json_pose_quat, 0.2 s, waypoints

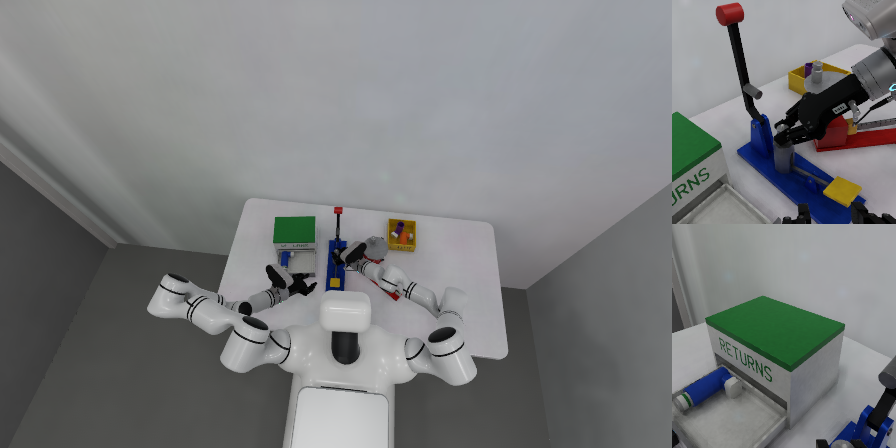R 451 50 95, 57 57 -59, 71 -70 1, 21. L 302 141 150, 56 -56 -61, -71 -71 0, 39. Camera -170 18 1379, 51 3 -86, 6 -100 0
{"right": {"position": [0.451, 0.050, 0.095], "rotation": [0.169, -0.821, -0.346, -0.421], "gripper": 0.021}, "left": {"position": [0.302, 0.141, 0.150], "rotation": [0.169, 0.830, -0.342, 0.407], "gripper": 0.039}}

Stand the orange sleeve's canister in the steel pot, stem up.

{"right": {"position": [0.450, 0.049, 0.094], "rotation": [0.170, -0.824, -0.345, -0.417], "gripper": 0.036}, "left": {"position": [0.312, 0.138, 0.154], "rotation": [0.161, 0.840, -0.329, 0.400], "gripper": 0.050}}
